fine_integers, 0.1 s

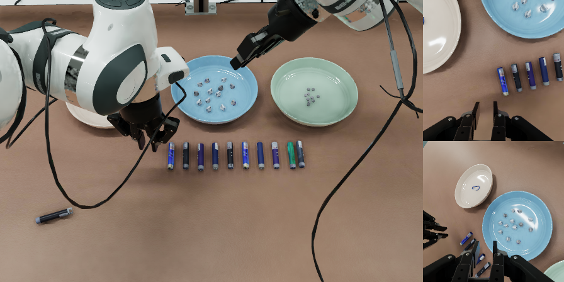R 646 -75 159, -4 62 -78, 65 -57 -49, 25. L 501 109 80, -1 -2 -100, -25 -97 2, 25. Camera -8 -2 854, 55 -1 -83, -1 -100 1
64592,-7498,15881,-23231,-8877,-2527,2469,50093,10916,8049,30964,-3955,-141,2457

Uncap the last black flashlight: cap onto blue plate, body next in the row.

60269,-10246,17926,-23474,-8508,-1196,2496,47223,14769,9111,30799,-6183,-52,2492
